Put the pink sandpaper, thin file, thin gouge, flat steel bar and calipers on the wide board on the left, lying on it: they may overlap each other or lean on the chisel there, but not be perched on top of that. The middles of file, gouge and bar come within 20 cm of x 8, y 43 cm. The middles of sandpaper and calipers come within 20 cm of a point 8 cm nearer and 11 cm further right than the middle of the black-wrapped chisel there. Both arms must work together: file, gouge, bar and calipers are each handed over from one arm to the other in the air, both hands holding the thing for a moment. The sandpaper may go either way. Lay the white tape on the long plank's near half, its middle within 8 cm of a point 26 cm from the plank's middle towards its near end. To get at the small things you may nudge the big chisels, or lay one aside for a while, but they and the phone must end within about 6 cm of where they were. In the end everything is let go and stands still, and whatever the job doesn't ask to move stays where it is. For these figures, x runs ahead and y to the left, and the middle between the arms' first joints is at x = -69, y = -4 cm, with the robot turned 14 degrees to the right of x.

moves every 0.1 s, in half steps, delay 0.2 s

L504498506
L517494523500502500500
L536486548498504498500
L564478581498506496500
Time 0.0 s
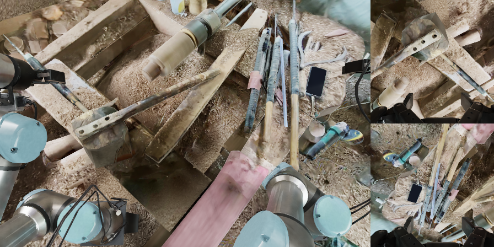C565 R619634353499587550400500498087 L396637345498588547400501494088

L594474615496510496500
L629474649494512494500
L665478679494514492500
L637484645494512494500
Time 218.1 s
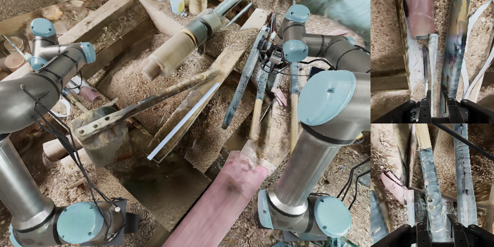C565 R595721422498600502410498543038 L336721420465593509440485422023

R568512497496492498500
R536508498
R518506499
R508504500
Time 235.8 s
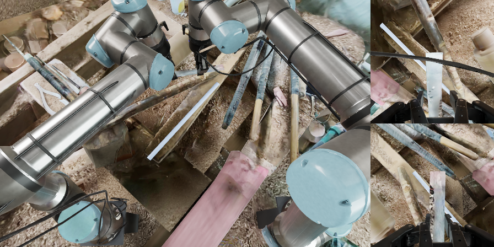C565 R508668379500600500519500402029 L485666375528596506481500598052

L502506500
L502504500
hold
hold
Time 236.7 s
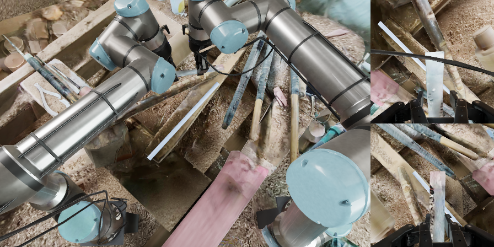C565 R508668379500600500519500402029 L486668375529596506481500598045

L498498502502500500471
L498498502502500500471
L498498502502500500471
hold
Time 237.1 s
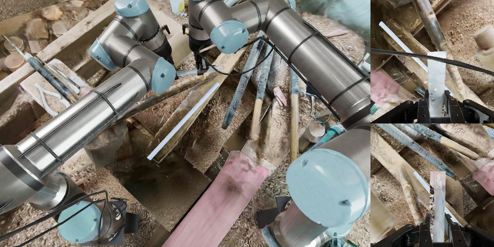C565 R508668380500600500519500402029 L486669375529596505481501598029

hold
L498496502
L498496502
L498496502
L498496502
L498496502
L498496502
L498496502
L498496502
L498496502
L498496502
L498496502
L498496502
L498496502
L498496502
L498496502
R500502500500500500514 L498496502
R500502500500500500513 L498496502
R500502500500500500513 L498496502
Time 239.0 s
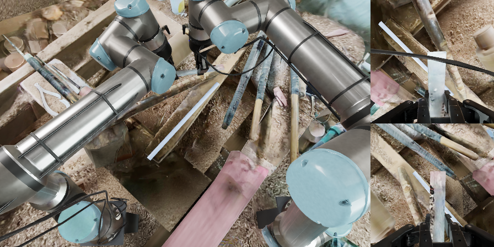C565 R508668379500600500519500402029 L486669375529596505481500598029

R500502500500500500513 L498496502
R500500500500500500509
hold
hold
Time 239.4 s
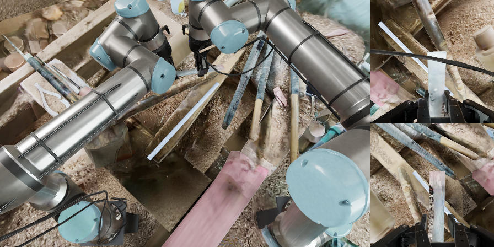C565 R508668379500600500519500402042 L486669375529596505481500598029

hold
hold
hold
hold
hold
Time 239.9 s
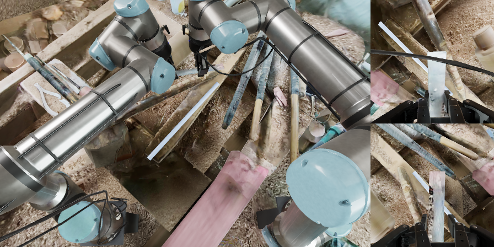C565 R508668379500600500519500402042 L486668375529596506481500598029

R500488500500500500518
R500476500500500500518
R500466500500500500518
R500464500500500500518
R500460500500500500505
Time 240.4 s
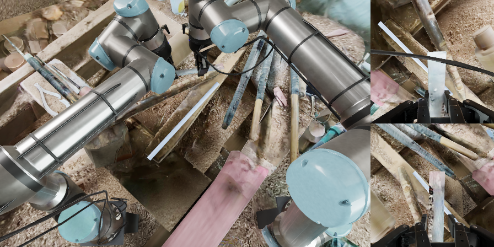C565 R508667379500600500519500402048 L486668375529596506481500598029

R500458500
R500462500
R500472500
R500482500
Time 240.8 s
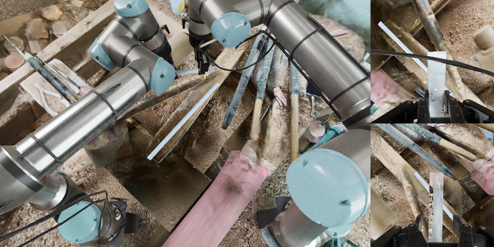C565 R508662379500600500519500402060 L486668375529596506481500598029

R500492500
hold
hold
hold
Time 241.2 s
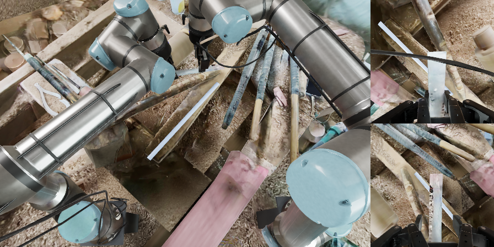C565 R508659379500600500519500402060 L486668375529596506481500598029

hold
R500504500
hold
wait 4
L496504506498496500490
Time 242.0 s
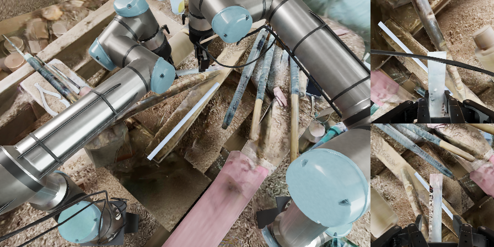C565 R508659379500600500519500402060 L486668375529596506481500598029

L485510523498488502490
L464520548498474502490
L438532579496456504490
L406546609496438506490
L373560636496420506490
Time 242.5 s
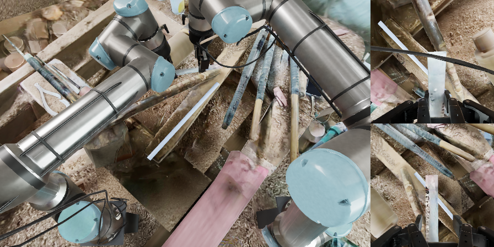C565 R508659379500600500519500402060 L485669376528596506478501598029

L340574656496404508490
L305586670496390508490
L339570634496412506490
L313578637496404506490
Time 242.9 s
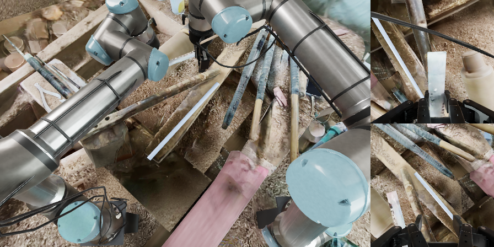C565 R508659379500600500519500402060 L473675390524597511453502588029

L285588635498394504490
L322572607498416504490
L286584609500402504490
L254594606502392504490
